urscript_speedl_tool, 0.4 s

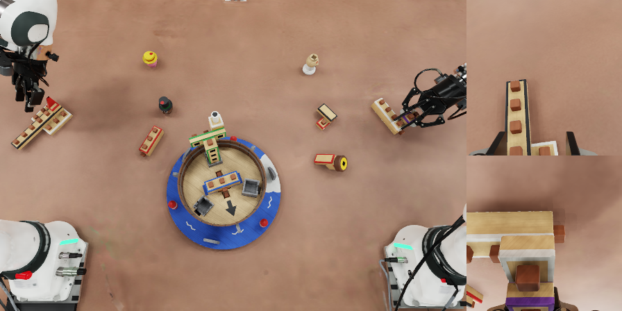R 526 776 375, -62 71 -34, 49 1 -87, 31. L -660 755 430, -49 68 -54, -71 6 70, 55. Camera 849, 0 95 32, 100 0 0

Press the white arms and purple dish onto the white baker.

speedl(in_tool([0.001, 0.000, 0.000, 0.00, 0.00, 0.00]), a=5) # right
rq_move(255) # right
speedl(in_tool([0.006, -0.011, 0.065, 0.01, 0.01, -0.10]), a=5) # left
rq_move(97) # left
